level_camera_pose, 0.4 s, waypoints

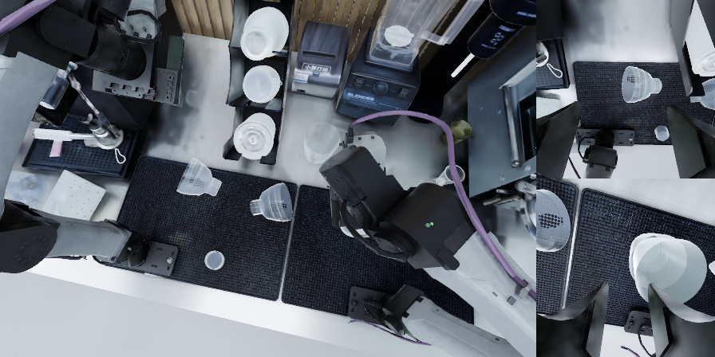R 160 544 126, 4 87 48, 99 -8 7, 41. L -204 440 309, 10 89 44, 98 -1 -21, 87. Camera 740, 0 95 32, 100 0 0
R540636281504587548599492507041 L449610327510589544598499479087

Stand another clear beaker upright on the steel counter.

R542635280506587549599489508041
